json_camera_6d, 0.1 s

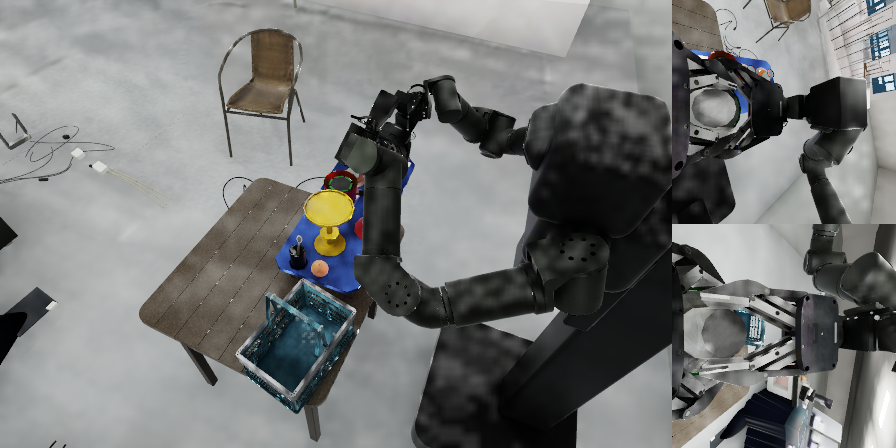R 105 -152 1071, -55 81 -20, -82 -49 30, 95. L 122 -191 1058, 38 -9 92, 82 50 -29, 52. Camera 1192, 0 -66 -75
{"right": {"position": [0.105, -0.152, 1.071], "rotation": [-0.140, -0.330, -0.934, -0.821, -0.488, 0.296], "gripper": 0.095}, "left": {"position": [0.122, -0.191, 1.058], "rotation": [0.431, -0.863, -0.263, 0.817, 0.497, -0.293], "gripper": 0.052}}

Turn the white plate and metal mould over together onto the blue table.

{"right": {"position": [0.105, -0.154, 1.070], "rotation": [-0.208, -0.374, -0.904, -0.825, -0.430, 0.368], "gripper": 0.054}, "left": {"position": [0.119, -0.192, 1.060], "rotation": [0.370, -0.897, -0.242, 0.821, 0.438, -0.366], "gripper": 0.011}}
